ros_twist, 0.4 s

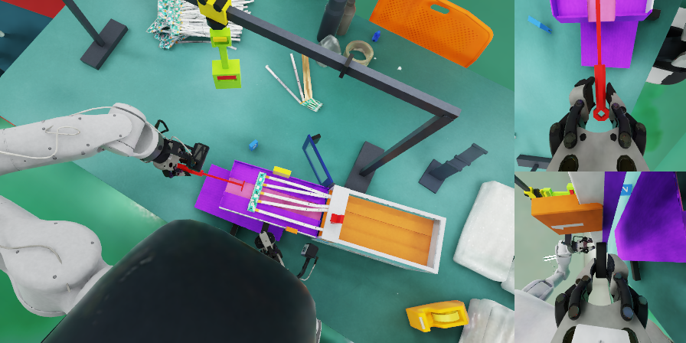R 229 -8 115, 58 82 -1, -1 -1 -100, 19. L 274 274 149, 10 -41 -91, -97 -24 0, 18. Camera 198 -7 982, 20 12 -97, 52 -85 0

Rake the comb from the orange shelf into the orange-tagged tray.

right_twist: {linear: {x: 0.000, y: 0.000, z: 0.000}, angular: {x: 0.00, y: 0.00, z: 0.00}}
right_gripper: {position: 0.000}
left_twist: {linear: {x: 0.004, y: -0.009, z: 0.013}, angular: {x: 0.02, y: 0.02, z: -0.02}}
left_gripper: {position: 0.000}
